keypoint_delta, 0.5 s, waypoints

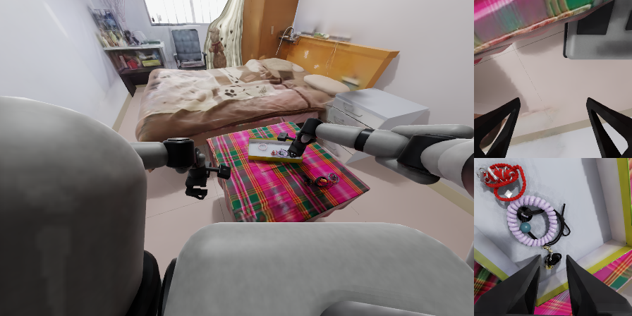R 315 513 511, 5 96 26, 54 -25 81, 35. L -125 454 266, 1 100 -4, 2 -4 -100, 89. Base. Camera 535, 1 73 68, 100 -1 0

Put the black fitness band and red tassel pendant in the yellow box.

R507458491499501493501499502 L500500500500500505500499496 B500500500
